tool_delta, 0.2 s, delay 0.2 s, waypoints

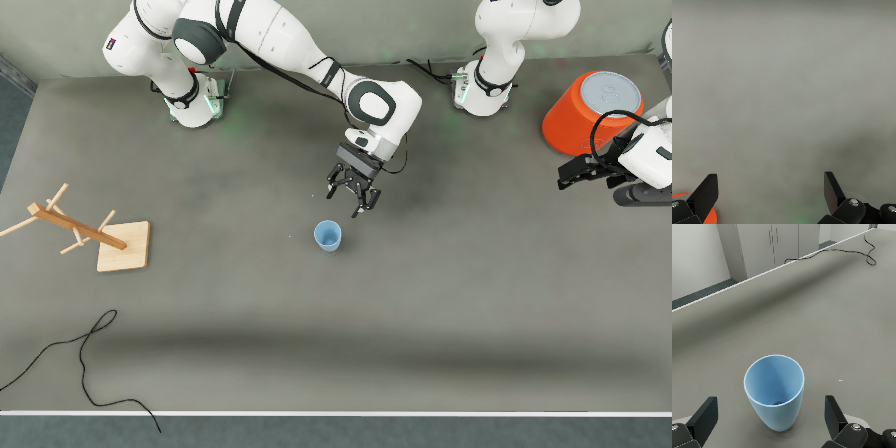R -31 873 349, -52 56 -64, -75 5 66, 89. L 444 608 282, -2 100 5, -100 -2 -1, 89. Camera 1047, -5 94 33, 100 5 0

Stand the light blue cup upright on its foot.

done
